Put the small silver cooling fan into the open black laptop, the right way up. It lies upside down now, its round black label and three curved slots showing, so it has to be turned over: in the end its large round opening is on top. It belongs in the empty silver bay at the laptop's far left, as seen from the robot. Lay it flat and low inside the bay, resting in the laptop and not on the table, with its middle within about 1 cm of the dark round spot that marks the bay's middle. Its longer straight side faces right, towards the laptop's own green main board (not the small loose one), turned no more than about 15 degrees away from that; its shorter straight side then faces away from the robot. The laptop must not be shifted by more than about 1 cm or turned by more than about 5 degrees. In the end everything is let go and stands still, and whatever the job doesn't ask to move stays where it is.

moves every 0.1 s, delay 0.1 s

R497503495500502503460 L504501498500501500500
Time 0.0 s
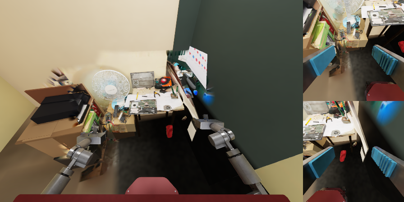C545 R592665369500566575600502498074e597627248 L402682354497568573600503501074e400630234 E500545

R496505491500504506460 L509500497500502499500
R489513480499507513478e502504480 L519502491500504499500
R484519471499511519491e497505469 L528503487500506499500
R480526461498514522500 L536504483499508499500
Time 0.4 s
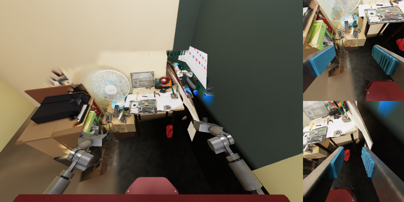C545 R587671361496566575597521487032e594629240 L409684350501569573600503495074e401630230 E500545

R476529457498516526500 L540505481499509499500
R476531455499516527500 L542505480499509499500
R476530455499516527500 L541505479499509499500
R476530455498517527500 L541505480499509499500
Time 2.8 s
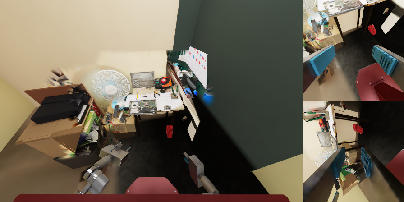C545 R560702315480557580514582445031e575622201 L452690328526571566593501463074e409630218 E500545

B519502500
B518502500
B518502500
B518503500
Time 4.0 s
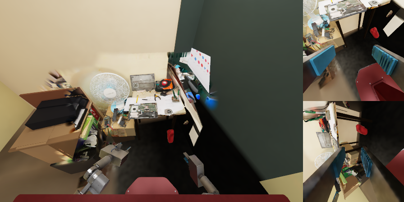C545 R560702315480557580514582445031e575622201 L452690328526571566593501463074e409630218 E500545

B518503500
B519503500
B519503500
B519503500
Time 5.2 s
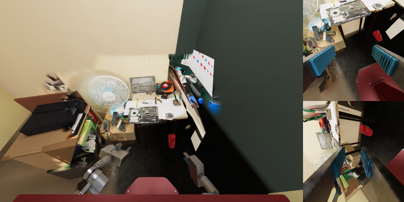C545 R560702315480557580514582445031e575622201 L452690328526571566593501463074e409630218 E500545

B518502500
B518502500
B518503500
B518503500
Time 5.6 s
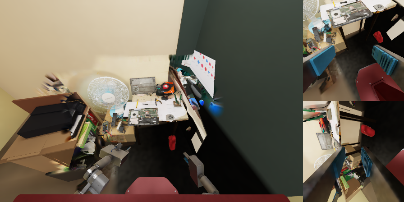C545 R560702315480557580514582445031e575622201 L452690328526571566593501463074e409630218 E500545

B519503500
B519503501
B519502501
B518502500
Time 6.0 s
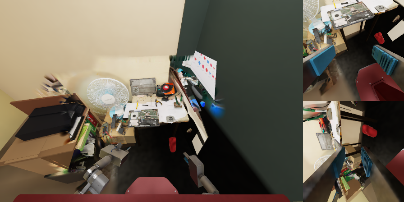C545 R560702315480557580514582445031e575622201 L452690328526571566593501463074e409630218 E500545

B518502500
B518503500
B518503500
B519503500
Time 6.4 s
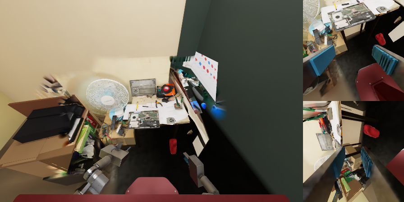C545 R560702315480557580514582445031e575622201 L452690328526571566593501463074e409630218 E500545

B519503500
B519502500
B519502500
B518502500
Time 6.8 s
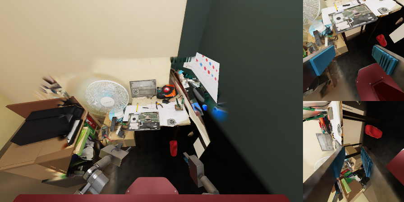C545 R560702315480557580514582445031e575622201 L452690328526571566593501463074e409630218 E500545

B518503500
B518503500
B518503500
B519503500
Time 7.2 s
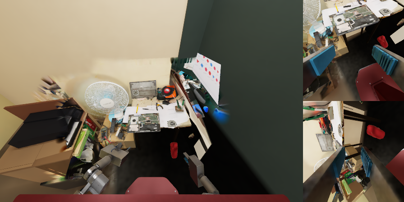C545 R560702315480557580514582445031e575622201 L452690328526571566593501463074e409630218 E500545

B519502500
B519502500
B518502500
B518503500
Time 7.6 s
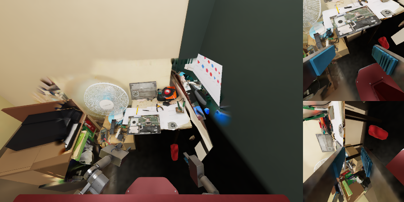C545 R560702315480557580514582445031e575622201 L452690328526571566593501463074e409630218 E500545

B518503500
B518503500
B519503500
B519503500
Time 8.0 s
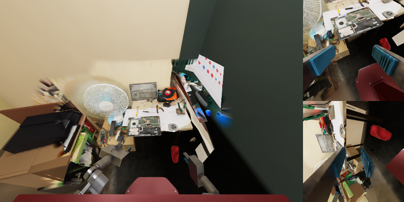C545 R560702315480557580514582445031e575622201 L452690328526571566593501463074e409630218 E500545

B519502500
B519502500
B518502500
B518503500
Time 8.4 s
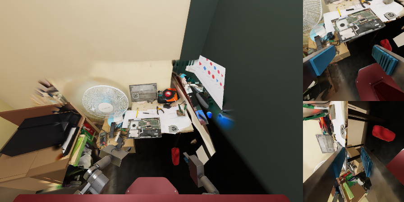C545 R560702315480557580514582445031e575622201 L452690328526571566593501463074e409630218 E500545

B518503500
B518503500
B519503500
B519502500
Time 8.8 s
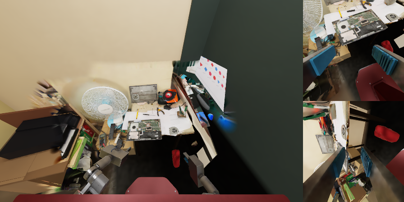C545 R560702315480557580514582445031e575622201 L452690328526571566593501463074e409630218 E500545

B519502500
B518502500
B518503500
B518503500
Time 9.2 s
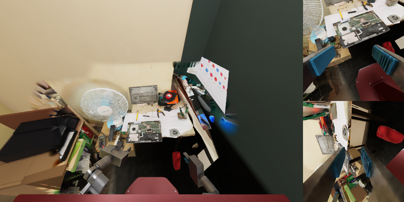C545 R560702315480557580514582445031e575622201 L452690328526571566593501463074e409630218 E500545

B518503500
B519503500
B519502500
B519502500
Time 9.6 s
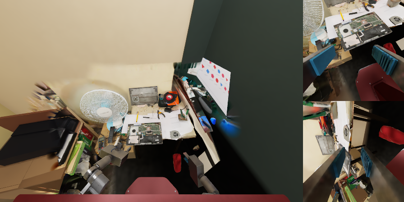C545 R560702315480557580514582445031e575622201 L452690328526571566593501463074e409630218 E500545

B519502500
B518503500
B518503500
B518503500
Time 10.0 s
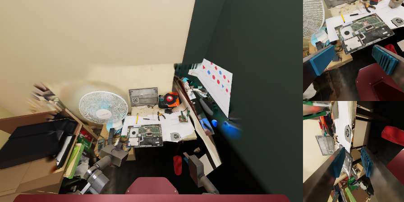C545 R560702315480557580514582445031e575622201 L452690328526571566593501463074e409630218 E500545

B518503500
B519502500
B519502500
B519502500
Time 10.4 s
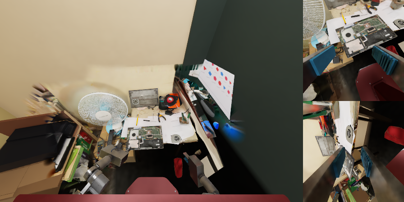C545 R560702315480557580514582445031e575622201 L452690328526571566593501463074e409630218 E500545

B519503500
B518503500
B518503500
B518503500
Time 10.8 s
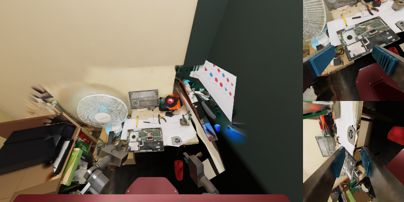C545 R560702315480557580514582445031e575622201 L452690328526571566593501463074e409630218 E500545

B518502500
B519502500
B519502500
B519503500
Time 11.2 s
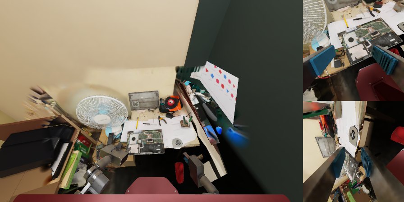C545 R560702315480557580514582445031e575622201 L452690328526571566593501463074e409630218 E500545

B518503500
B518503500
B518503500
B518503500
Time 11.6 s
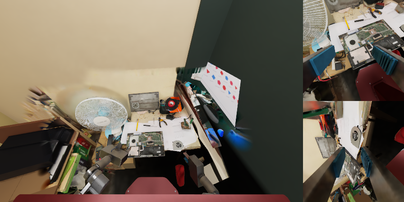C545 R560702315480557580514582445031e575622201 L452690328526571566593501463074e409630218 E500545

B519502500
B519502500
B519502500
B519503500
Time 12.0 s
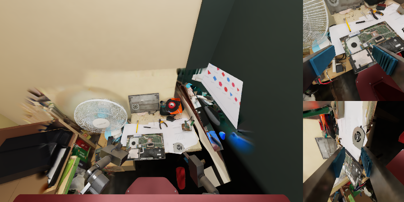C545 R560702315480557580514582445031e575622201 L452690328526571566593501463074e409630218 E500545

B518503500
B518503500
B518503500
B513502500
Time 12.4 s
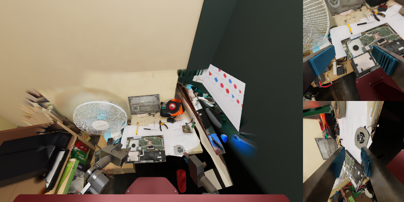C545 R560702315480557580514582445031e575622201 L452690328526571566593501463074e409630218 E500545

B509501500
hold
hold
hold
